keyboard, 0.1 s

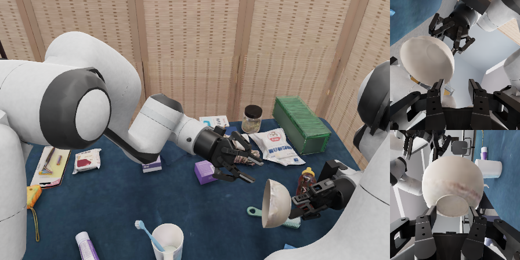R 259 662 467, -94 -2 -33, -2 100 0, 48. L 149 592 528, 80 5 -59, 37 -83 43, 38. Camera 850, 1 66 75, 100 -1 0

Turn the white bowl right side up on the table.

R> x40 L> x1
